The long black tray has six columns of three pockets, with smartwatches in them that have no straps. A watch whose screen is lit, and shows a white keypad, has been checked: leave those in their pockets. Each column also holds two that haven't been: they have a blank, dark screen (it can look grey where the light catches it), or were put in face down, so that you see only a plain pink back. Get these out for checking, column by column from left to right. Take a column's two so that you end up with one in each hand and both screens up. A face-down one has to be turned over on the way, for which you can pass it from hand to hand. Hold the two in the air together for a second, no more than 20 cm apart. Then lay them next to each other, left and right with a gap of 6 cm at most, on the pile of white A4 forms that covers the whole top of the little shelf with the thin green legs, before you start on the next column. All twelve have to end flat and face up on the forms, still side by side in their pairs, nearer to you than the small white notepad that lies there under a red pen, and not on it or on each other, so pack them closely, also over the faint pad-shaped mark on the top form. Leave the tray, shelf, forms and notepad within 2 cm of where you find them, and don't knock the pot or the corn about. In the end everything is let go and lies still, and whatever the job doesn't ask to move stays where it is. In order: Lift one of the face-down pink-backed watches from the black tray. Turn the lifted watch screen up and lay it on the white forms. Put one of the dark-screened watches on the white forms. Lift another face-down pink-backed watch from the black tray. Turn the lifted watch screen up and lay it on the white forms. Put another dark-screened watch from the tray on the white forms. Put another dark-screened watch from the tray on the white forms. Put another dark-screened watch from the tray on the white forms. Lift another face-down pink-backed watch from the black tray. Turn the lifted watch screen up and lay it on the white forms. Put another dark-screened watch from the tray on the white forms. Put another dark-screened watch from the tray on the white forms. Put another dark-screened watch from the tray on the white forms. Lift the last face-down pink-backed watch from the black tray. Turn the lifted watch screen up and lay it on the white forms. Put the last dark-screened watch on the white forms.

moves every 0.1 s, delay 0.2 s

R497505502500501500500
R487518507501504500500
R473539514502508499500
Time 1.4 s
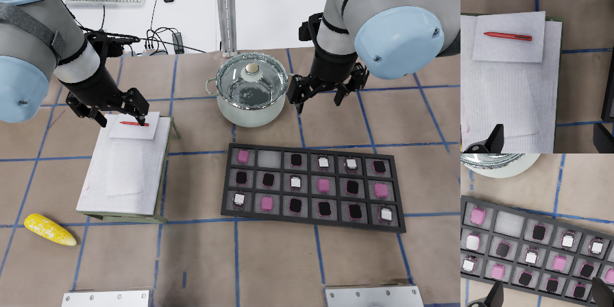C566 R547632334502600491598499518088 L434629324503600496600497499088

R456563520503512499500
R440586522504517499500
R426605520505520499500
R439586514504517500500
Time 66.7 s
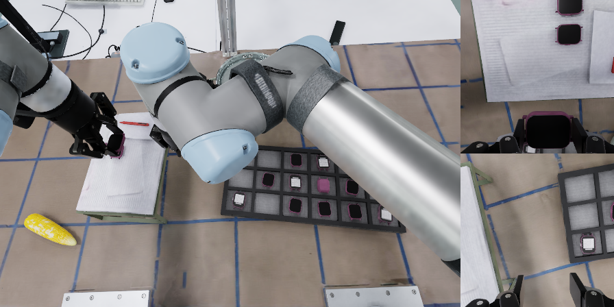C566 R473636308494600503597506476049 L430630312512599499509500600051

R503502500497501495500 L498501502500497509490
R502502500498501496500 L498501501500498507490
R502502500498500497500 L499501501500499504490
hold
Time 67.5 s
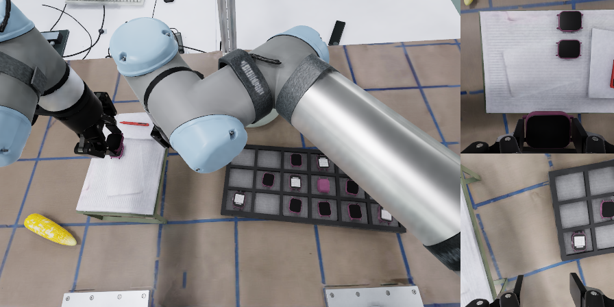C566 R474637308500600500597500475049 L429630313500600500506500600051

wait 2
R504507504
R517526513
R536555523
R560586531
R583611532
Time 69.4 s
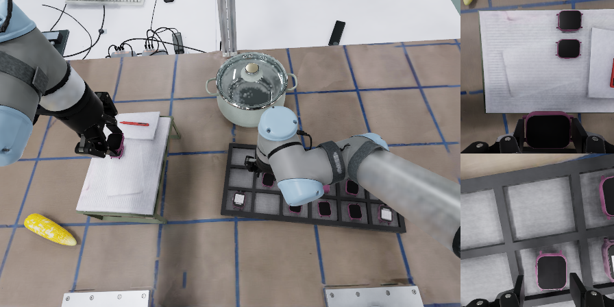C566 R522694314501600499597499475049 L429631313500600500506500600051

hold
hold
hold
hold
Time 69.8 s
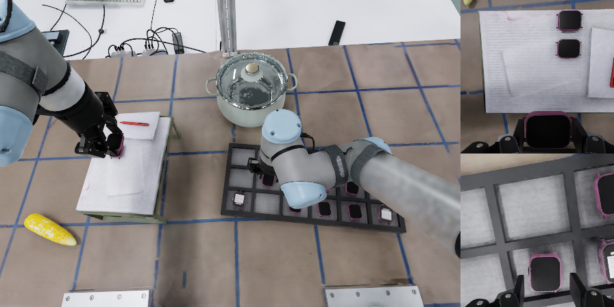C566 R523695313500600500597499475049 L429631313500600500506500600051

hold
R499503500
R499507501
R499513500
R499517500
R500520499
R500520499
R500516499
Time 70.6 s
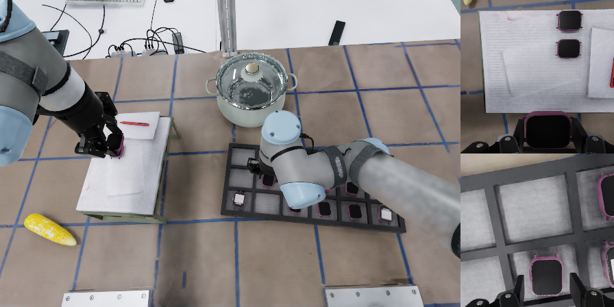C566 R523697314500600500597500475049 L429631313500600500506500600051

R500512499
R500508499
R500506499
R500504499500499500470
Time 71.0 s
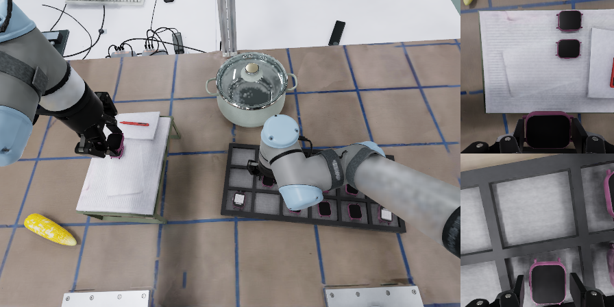C566 R523701314500600500597500475049 L429631313500600500506500600051

R501503499500499500469
R501502499500499500470
R500501499
R500500499500500500481
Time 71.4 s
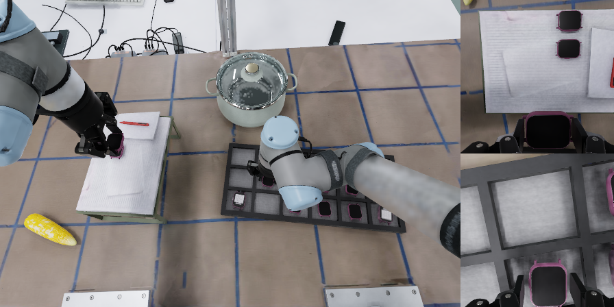C566 R523702314500600500597500475044 L429631313500600500506500600051

R500499499500500500481
R500492499500500500481
R500484499
R497474500
R493466501
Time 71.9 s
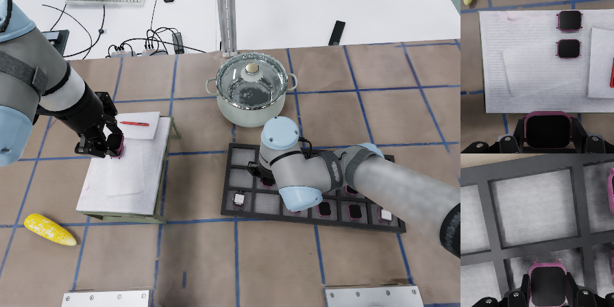C566 R523702313500600500597500476038 L429631313500600500506500600051

R479455502
R466445502
R452440502
R442437502
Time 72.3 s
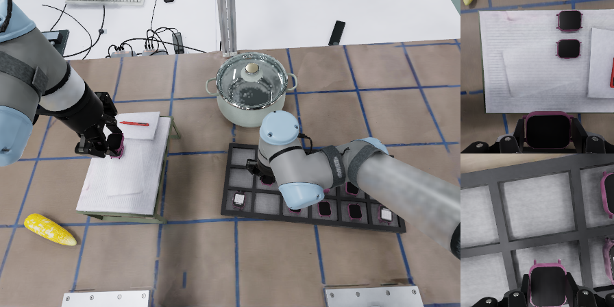C566 R521695313500600500597500476038 L429631313500600500506500600051

R435438501
R448453501
R446454501
R443456501
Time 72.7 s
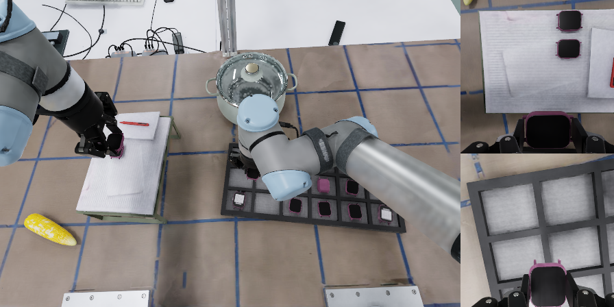C566 R508681314500600500597500476038 L429631313500600500506500600051

R437453501
R430450501
R427449501
R428451501
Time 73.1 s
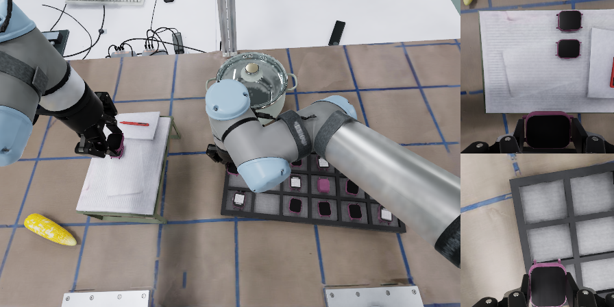C566 R495670314500600500597500476038 L429631313500600500506500600051

R431454501
R441461500
R451467500
R466477500
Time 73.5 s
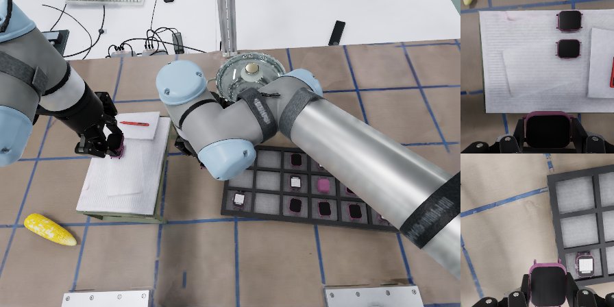C566 R477659314500600500597500476038 L429631313500600500506500600051

R479485500
R489491500
R495495500
R498497500
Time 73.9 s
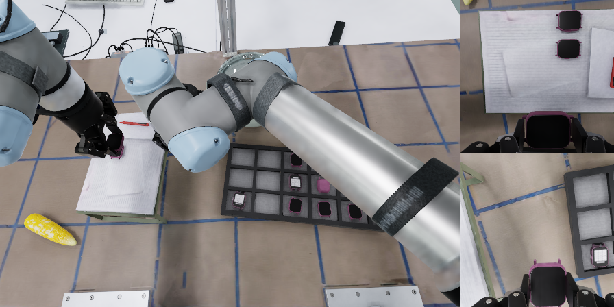C566 R468653314500600500597500476038 L429631313500600500506500600051

R499498500
hold
hold
hold
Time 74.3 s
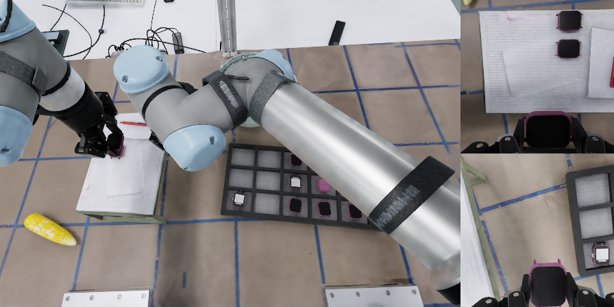C566 R467652314500600500597500476038 L429631313500600500506500600051

hold
hold
hold
hold
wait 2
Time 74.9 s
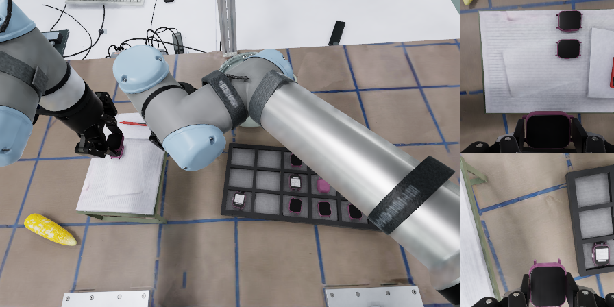C566 R467652314500600500597500476038 L429631313500600500506500600051

hold
hold
hold
hold
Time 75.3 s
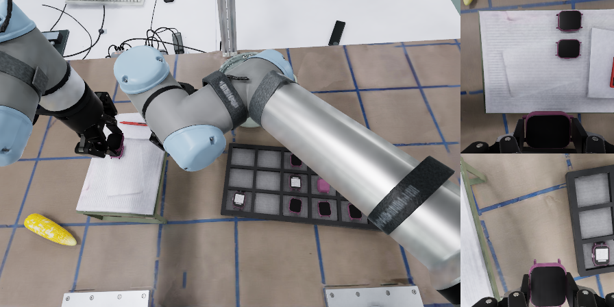C566 R467653314500600500597500476038 L429631313500600500506500600051

hold
hold
L499510506
L494535519
